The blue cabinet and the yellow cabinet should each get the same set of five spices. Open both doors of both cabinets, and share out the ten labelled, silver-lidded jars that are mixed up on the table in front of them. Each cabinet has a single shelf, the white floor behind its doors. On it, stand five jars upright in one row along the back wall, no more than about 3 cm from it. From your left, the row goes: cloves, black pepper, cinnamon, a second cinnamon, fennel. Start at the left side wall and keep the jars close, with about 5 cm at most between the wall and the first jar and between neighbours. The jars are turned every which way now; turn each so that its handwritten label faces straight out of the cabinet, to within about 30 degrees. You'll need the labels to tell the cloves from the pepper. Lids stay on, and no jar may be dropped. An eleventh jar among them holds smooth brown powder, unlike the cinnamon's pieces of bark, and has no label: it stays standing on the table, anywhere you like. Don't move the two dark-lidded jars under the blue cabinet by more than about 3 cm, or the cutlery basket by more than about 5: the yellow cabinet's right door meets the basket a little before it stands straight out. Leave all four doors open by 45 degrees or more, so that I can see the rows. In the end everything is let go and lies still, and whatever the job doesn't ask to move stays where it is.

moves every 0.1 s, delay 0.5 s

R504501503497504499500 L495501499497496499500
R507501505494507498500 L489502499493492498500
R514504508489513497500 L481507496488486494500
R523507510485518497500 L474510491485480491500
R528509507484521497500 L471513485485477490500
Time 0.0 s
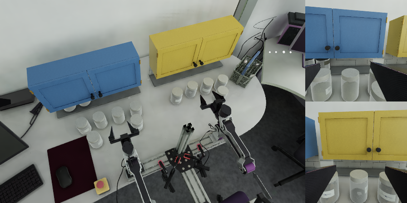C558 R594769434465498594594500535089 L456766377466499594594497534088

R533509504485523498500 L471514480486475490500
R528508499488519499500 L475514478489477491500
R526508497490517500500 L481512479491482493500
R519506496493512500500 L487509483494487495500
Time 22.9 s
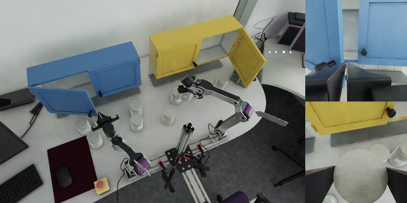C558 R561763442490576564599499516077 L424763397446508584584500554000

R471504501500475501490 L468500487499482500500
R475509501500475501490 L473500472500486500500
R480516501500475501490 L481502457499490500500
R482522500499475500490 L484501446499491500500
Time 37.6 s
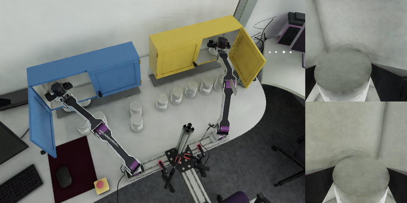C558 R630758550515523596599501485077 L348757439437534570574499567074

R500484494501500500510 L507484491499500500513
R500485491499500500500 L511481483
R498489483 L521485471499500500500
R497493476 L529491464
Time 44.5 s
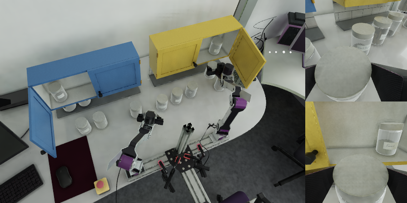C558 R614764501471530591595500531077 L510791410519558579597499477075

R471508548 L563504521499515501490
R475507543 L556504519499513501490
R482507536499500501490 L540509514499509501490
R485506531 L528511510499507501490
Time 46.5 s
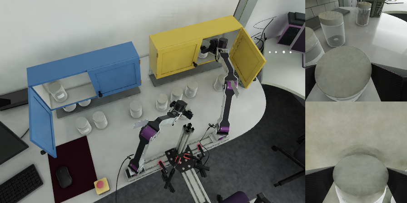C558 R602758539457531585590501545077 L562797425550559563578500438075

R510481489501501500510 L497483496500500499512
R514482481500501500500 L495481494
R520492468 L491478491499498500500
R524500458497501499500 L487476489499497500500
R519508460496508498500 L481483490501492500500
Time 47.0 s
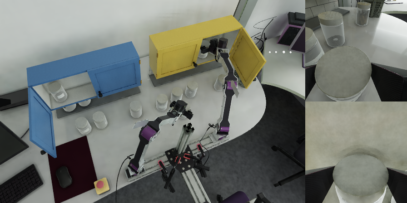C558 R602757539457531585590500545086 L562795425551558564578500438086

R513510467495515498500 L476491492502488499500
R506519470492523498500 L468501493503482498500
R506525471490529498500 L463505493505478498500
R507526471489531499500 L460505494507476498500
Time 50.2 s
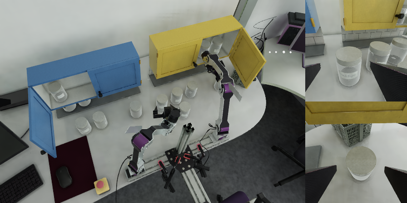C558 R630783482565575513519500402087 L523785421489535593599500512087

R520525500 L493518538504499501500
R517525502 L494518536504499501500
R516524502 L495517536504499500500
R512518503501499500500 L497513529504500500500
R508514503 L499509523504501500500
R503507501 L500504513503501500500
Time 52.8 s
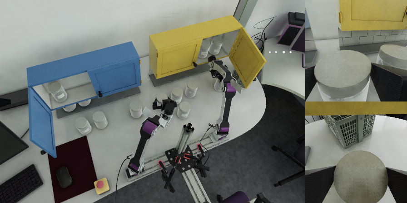C558 R640796482564576513522498403077 L522792443489526596599499511074

R454466468505469502490 L453457477501495500490
R454466468505469501490 L445467478500494500490
R454466468505469501490 L442474479500494500490
R454467467504469502490 L438482481500493500490
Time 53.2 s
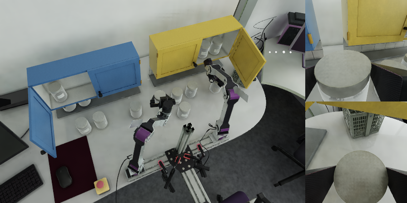C558 R624787472555576534557496418077 L514775437487525596599499514074

R454467467504469502490 L436488483500492500490
R454466467504469502490 L436492483499492501490
R454465467504469502490 L436493483499493501490
R454465466503469502490 L437492483500493500490
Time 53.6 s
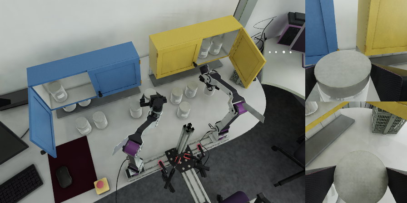C558 R606778461535576555586498449077 L495762430481525595598499519074

R454465466503469503490 L437493483500493500490
R454466466503469503490 L438492484499493500490
R455467466503470503490 L438491484499492500490
R454474467502469502490 L438491485500493500490
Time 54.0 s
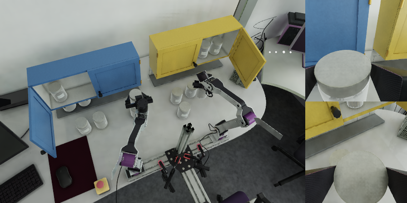C558 R589769448508576564599498490077 L472758425474525593596499527074

R453480468502469502490 L439492486500493500490
R452491471501469501490 L438495486499493500490
R450499474500469501490 L439497488498494500490
R448510478500470501490 L439498490498494499490
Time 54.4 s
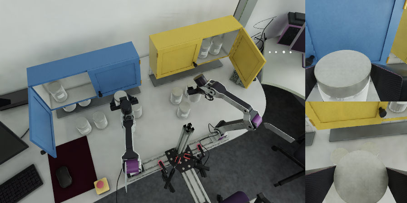C558 R571760435480577561595499532077 L449756420467526591594499534074

R448517479500471501490 L439498493499494499490
R447521480500471501490 L439500498499495499490
R447524481500471501490 L439502503498496499490
R445522482500471502490 L443504510
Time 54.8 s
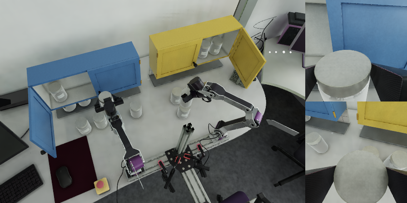C558 R552758424457577546572499569077 L427751416462525589592499540074

R445521482500471502490 L448506516
R443520482501471502490 L457508526499500499490
R441519483501471503490 L463510533
R441519482501470503490 L472512542
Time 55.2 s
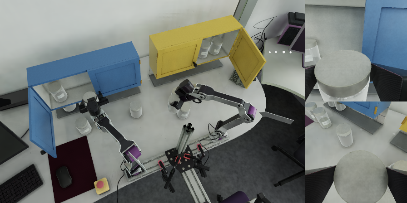C558 R532766416441577524538500593077 L405749416457525587590499545074

R441519482501470503490 L476512547
R440519482500471503490 L483511546
R441520482500471502490 L484511540
R447519484501474502490 L485510534
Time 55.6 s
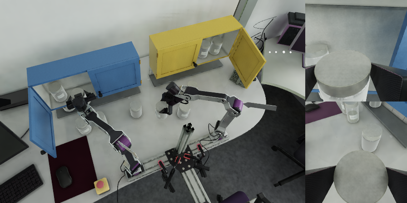C558 R514776410436577501502501600077 L390749422456524586589500546074

R453517485501477502490 L485510533
R467513489500484501490 L489512526
R477511492500489501490 L492516520499501498490
R488509496500494501490 L496519511
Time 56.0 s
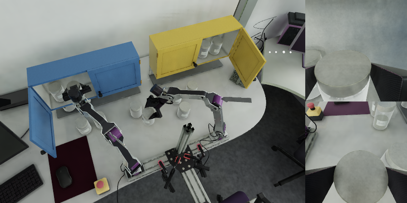C558 R493785403440575474460500592077 L381751438456525586589500546074

R494508498 L499519506
R498504500 L502512503
R499502499 L503506502
L503503502
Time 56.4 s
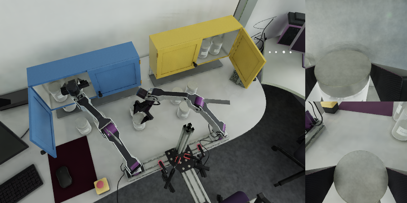C558 R478796398451576457435501576077 L375753449456525586589500545074

L503503502
L503503501
L503503502
L502501501
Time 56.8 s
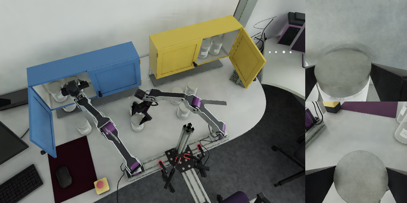C558 R477796397450575456434500575077 L374757450456526586589499545074

L502501501
hold
hold
R500494503501500500514 L501494498500500500515
R500486506501501501512 L501487496500499500515
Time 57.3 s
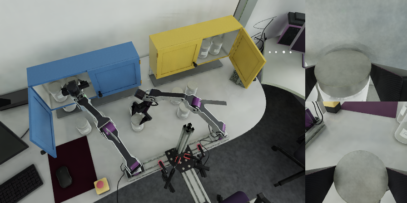C558 R477796397450575456434500575077 L375757450457526586589499545074

R504475510501502501510 L503482489500499500513
R507465512 L506483483
R518460523498505503500 L511487471
R526459532497509504500 L515494461
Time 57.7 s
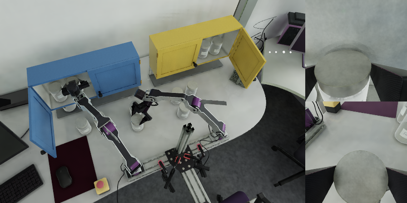C558 R477796397450575456433500575078 L375757450457526586589499545075

R542466544495514506500 L513493464500502501500
R551472549494517508500 L512489473501505502500
R557474552494519510500 L506488488503507502500
R556473551494519511500 L501490497503508502500
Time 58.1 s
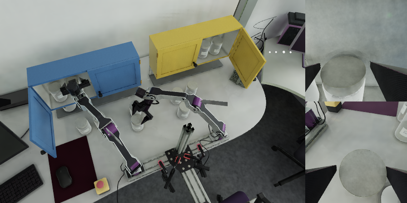C558 R480790400451576456435501576087 L379752445457526587589498545087

R555472549496519512460 L499493503503509502500
R555473550497519512460 L499495504502509502500
R555472549497518512460 L499497504502510502460
R555473550497518512460 L500497504503510501460
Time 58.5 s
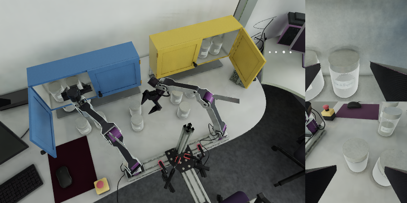C558 R498782417437568462451502587087 L384748436463524590592498538087

R555474549498518512460 L500499503503509501460
R555474549499518512473 L501499504503510501460
R555474548500518512492 L503499504502510501460
R555474549501518512500 L502499504502510501472
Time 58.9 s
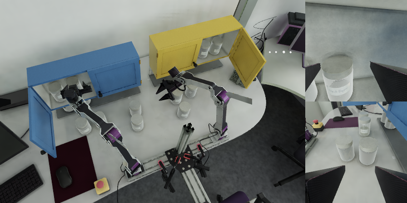C558 R518774436420556476472502596043 L387745438476520595597499524075

R555476548501518512500 L504500505503511500490
R555478548501518511500 L504501505503511500500
R555477548502518511500 L505503505503511499500
R554475548503517511500 L506502505503511499500
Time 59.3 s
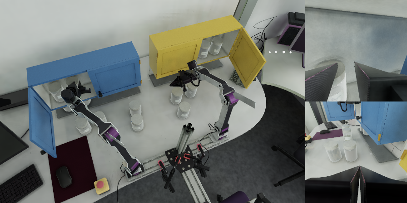C558 R539767454409542494495502600000 L389744440491515598600499509009

R554476548504517511500 L507502505503511500500
R554477549504517511500 L509503506502512500500
R554476549506516510500 L509504506502512499500
R554476550507516510500 L510504507503511499500
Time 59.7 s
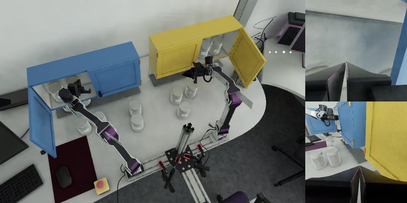C558 R557760470406530514515503599000 L393743442506512599600499494000

R542476549508512508500 L511505507502511499500
R530478549509508507500 L513505508502512499500
R503481547507498505500 L517505508502511498500
R483486545506491503500 L521507509502510498500
